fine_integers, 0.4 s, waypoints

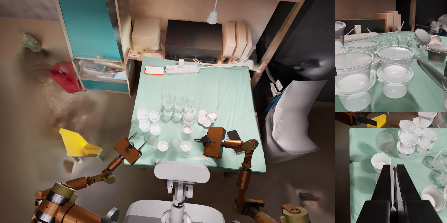R 423 -101 272, 19 82 -54, 98 -15 11, 0. L 452 228 116, 80 -61 4, -61 -80 1, 76. Camera 26 39 1441, 43 3 -90, 10 -100 2
42300,-10101,27221,-17504,-15873,-10559,0,45189,22802,11575,18069,-6017,18731,7573

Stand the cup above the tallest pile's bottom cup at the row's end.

42177,-9934,26968,-17520,-15900,-10522,0,48659,27864,9471,18606,-6509,18046,7574
